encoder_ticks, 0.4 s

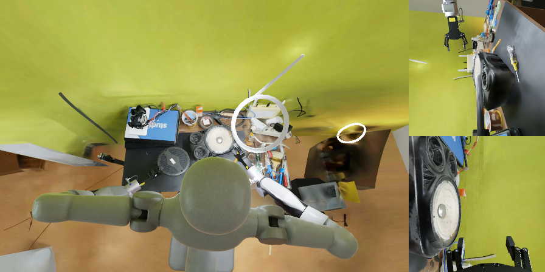R joints -16 72 -34 -127 -41 11 -18, 360 -118 219, 76 63 -15, 14 5 99, 69. L joints -21 99 99 -113 45 0 61, 215 264 184, 67 -72 -18, -16 9 -98, 11. Camera -5 25 1317, 36 2 -93, 10 -99 1
1868,2869,1665,602,1583,2173,1845,69,1806,3170,3177,760,2556,2046,2742,11

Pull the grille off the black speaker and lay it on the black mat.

1868,2869,1665,602,1583,2173,1845,69,1842,3111,3232,837,2537,2112,2798,0
